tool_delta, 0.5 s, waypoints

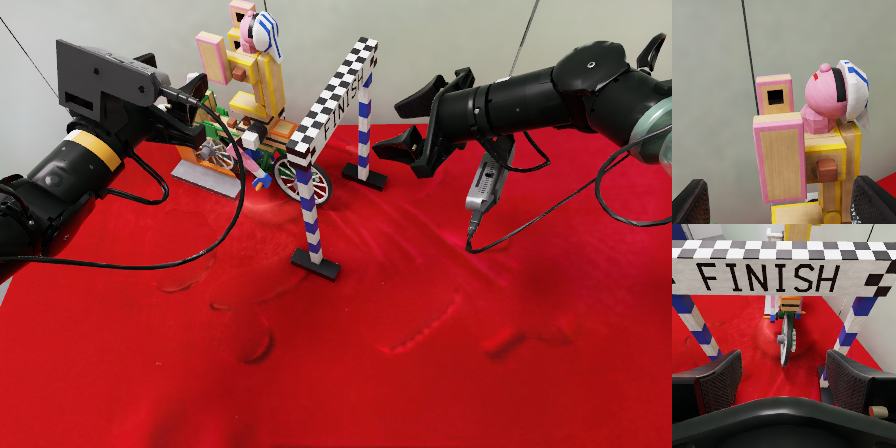R 59 445 410, -74 57 35, 42 0 91, 67. L -199 362 425, 38 15 91, 91 11 -40, 61. Camera 693, -3 85 52, 100 4 0

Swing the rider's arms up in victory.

R500500500500500500501 L495502499499500497501
